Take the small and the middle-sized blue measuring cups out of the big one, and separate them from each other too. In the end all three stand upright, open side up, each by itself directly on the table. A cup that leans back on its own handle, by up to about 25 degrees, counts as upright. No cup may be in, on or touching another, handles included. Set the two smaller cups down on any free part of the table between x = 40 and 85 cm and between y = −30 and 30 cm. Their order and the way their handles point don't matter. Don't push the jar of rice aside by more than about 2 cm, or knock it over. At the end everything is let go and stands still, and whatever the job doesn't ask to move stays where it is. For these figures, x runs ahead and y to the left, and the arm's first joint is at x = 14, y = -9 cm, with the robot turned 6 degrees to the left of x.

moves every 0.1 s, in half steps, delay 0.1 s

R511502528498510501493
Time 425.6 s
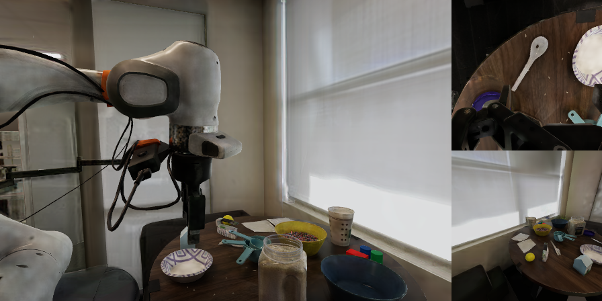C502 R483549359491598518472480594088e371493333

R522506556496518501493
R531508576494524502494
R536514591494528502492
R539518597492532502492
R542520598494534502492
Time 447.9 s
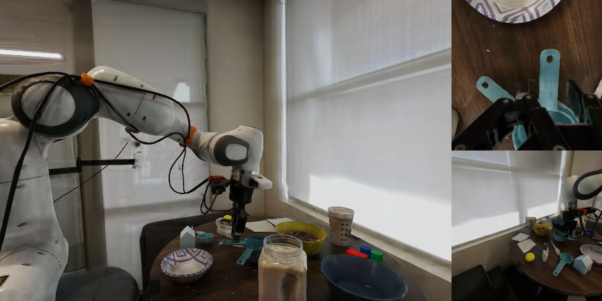C502 R508581420484599498491500600038e419485359

R501530497502500493500
R501528497
R501524497
R501518497
R502514499
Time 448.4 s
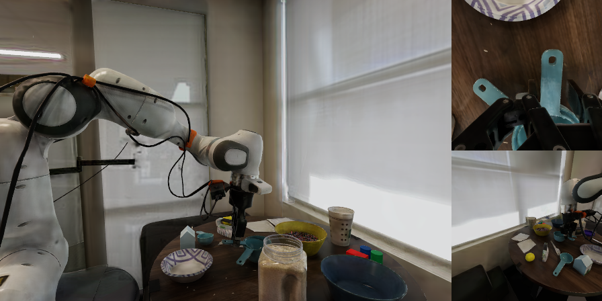C502 R508584420485599499492500600038e419485359

R502510499
R502510499
R501508497
R499504496
R499500496
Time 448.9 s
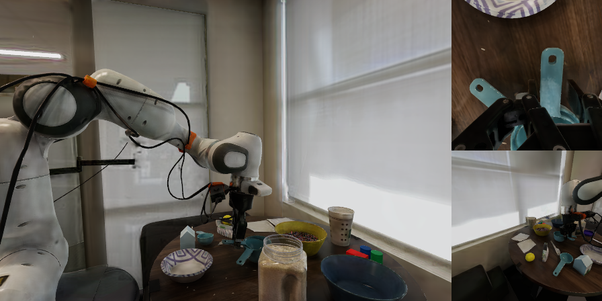C502 R509585420487599499492500600038e419485359

R498496494
R499494496
R499496496
R499498496
hold
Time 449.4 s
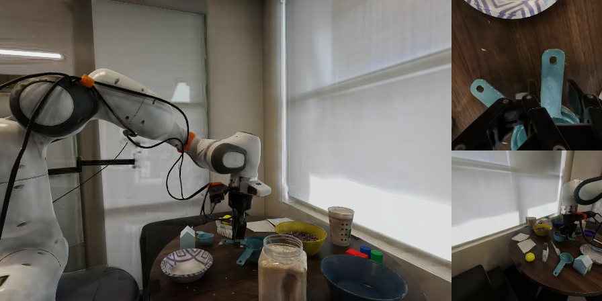C502 R508585420487599500492499600038e418485359

hold
hold
hold
R503500501498500501462
R503500501500500500462
R501500502500500500465
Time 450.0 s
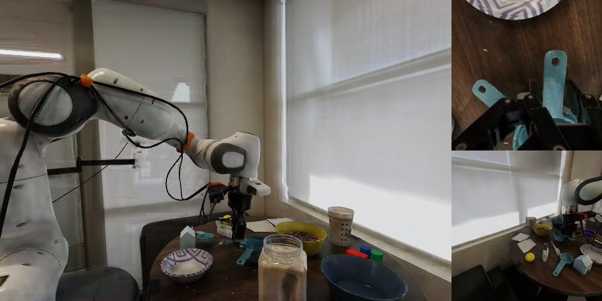C502 R508585419488599499491500600030e418485359

R501500502500500500474
R501500502500500500477
R501500502500500500477
R501500502500500500477
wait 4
R501486502
R503470501
R503424501
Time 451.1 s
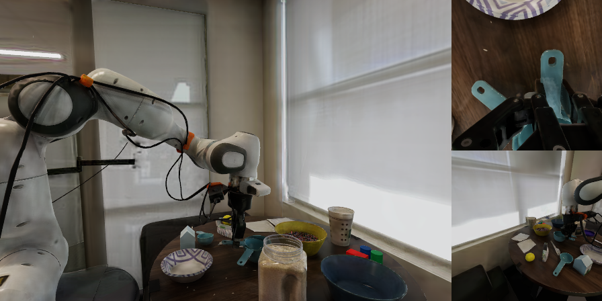C502 R508585419488599499491500600022e418485359

R500382500
R495394497
R494424496
R492462494
R492488494498502507490
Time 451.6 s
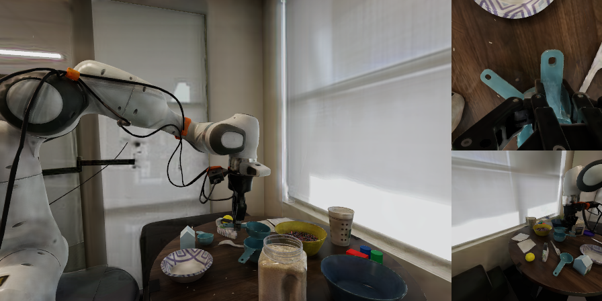C502 R509571420490600500491499600022e415484358

R494496496498502507490
R494496496498502507490
R497496499
R502496499
R503496501
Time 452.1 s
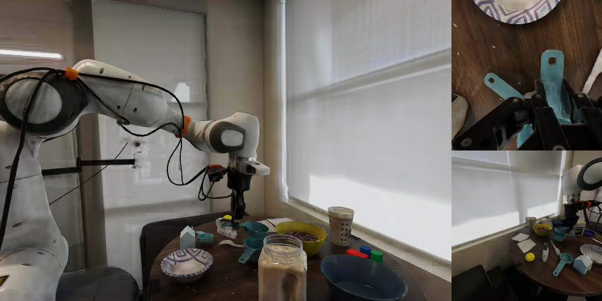C502 R508570419488599499491500600022e415484357

R503498503
hold
hold
hold
hold
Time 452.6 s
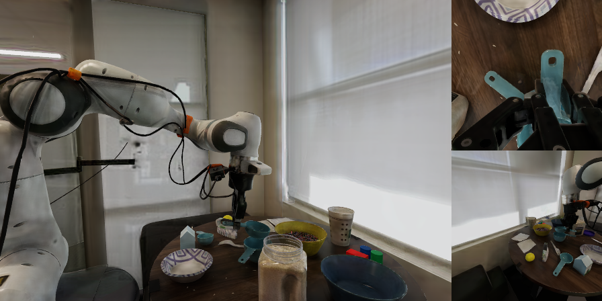C502 R509570419487599499491500600022e416485358

hold
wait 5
R475500481500502494490
R452502463499506490490
R444502455501506489490
R437506436501508485490
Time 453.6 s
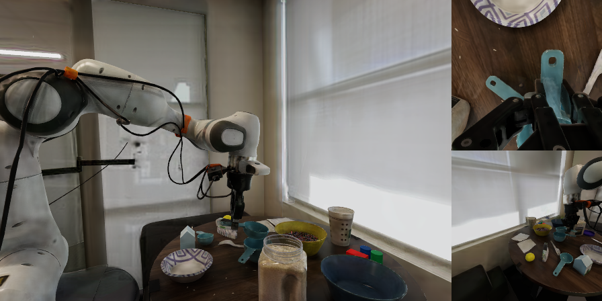C502 R506570418487599499493500600022e413484357

R439512423502510480490
R441518414501510479490
R447526401501510479490
R454530397501510477490
R460532395500510475490
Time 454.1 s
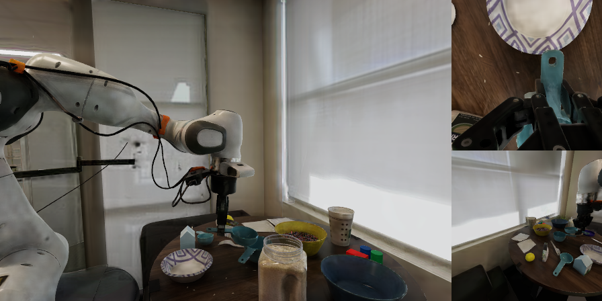C502 R496571407493600500499500600022e397484349

R468540393498510475490
R472548393498508475490
R478552398498508475490
R483564409496506476490
R488568422496506476490
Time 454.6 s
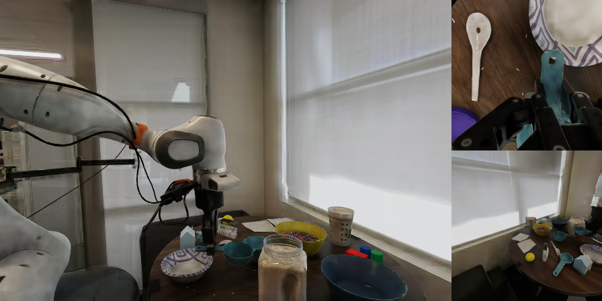C502 R491576390502600501508499600022e382488343

R492566435495504478490
R496560447496502480490
R498542461497500484490
R502536472498500486490
R503532478496500487490
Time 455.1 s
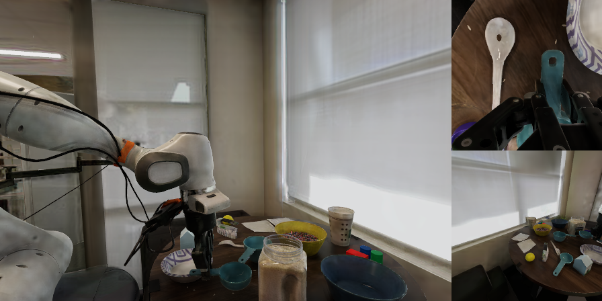C502 R489586382508600500511499599022e374490341

R507534481496500489490
R507532481496500489490
R507532481496500489490
R507526483494498489490
R505524484495498491490
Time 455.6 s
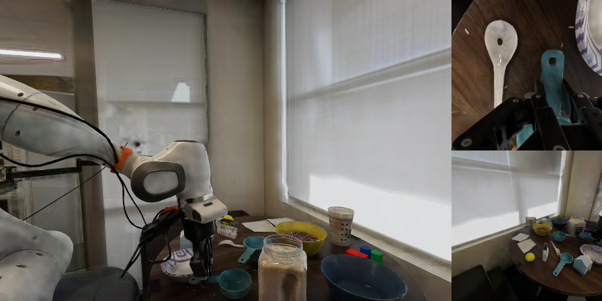C502 R489590381511599501513498599022e373491341

R506524486495498491490
R506524487495498491490
R508520487495498491514
R508518487496498493514
R508514487496498493514
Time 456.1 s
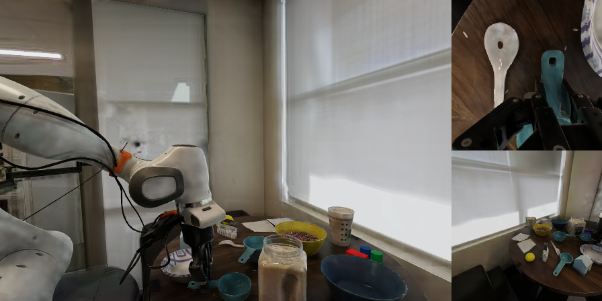C502 R489592381512599501513498599025e373491341

R508512487496498493508
R508512487496498493500
R508512487494498494500
R505512490494498496500
R502508493
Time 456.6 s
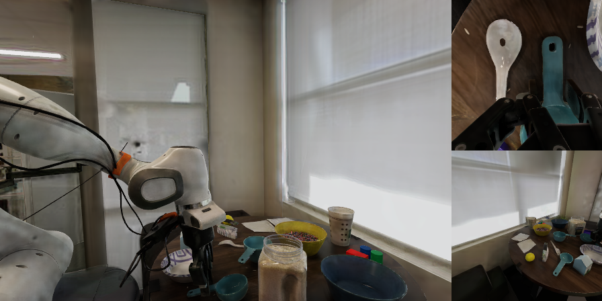C502 R489593380513599499513499599036e373491341

R501504497
hold
hold
hold
hold
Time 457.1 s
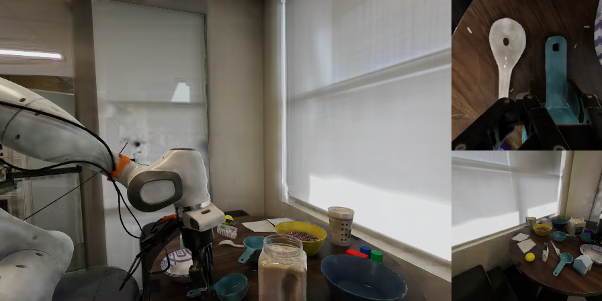C502 R490594379514599498512500599036e373491342

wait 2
R500462500
R500424500
R492382502500500500522
R484352501501500502522
R461342504501498502540
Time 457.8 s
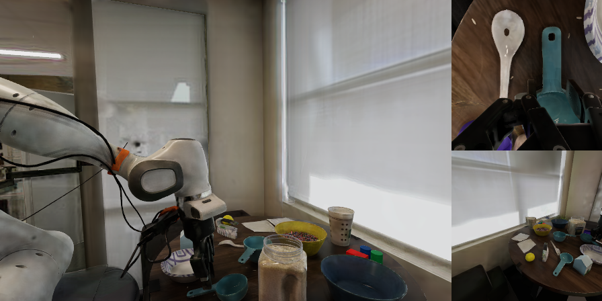C502 R491586379515599498513500599043e371492341

R442344508501498502540
R447390511503496503532
R456434512503496503523
R468472512506498506514
R475492514505498509506
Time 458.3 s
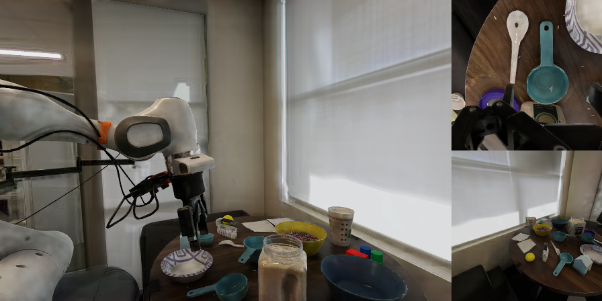C502 R486564378518598496513502599085e361498338

R480498515505498509500
R482498514505498509500
R485496513504498507500
R491494511504498505500
R497494505
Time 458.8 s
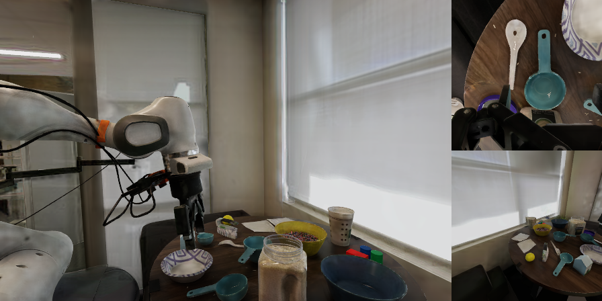C502 R484564379515599497513501599088e361498338

R501496502
hold
hold
hold
hold
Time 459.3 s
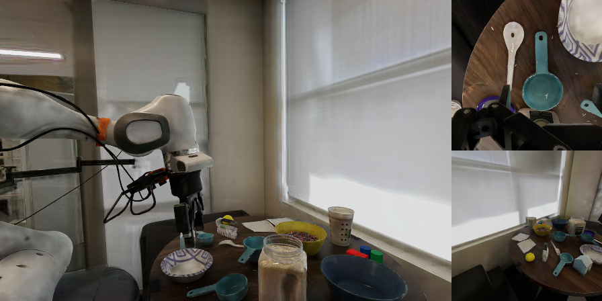C502 R483563380514599498513500599088e361498337

hold
hold
hold
hold
hold
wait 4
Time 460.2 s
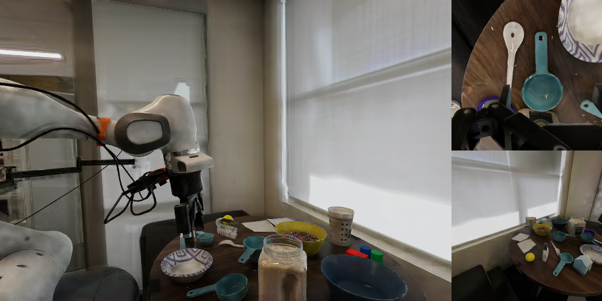C502 R483564380514599498512500599088e362498337

hold
hold
hold
hold
hold
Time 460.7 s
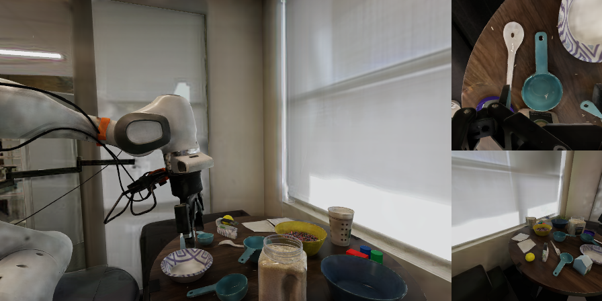C502 R483564380514599498512500599088e362498337

done
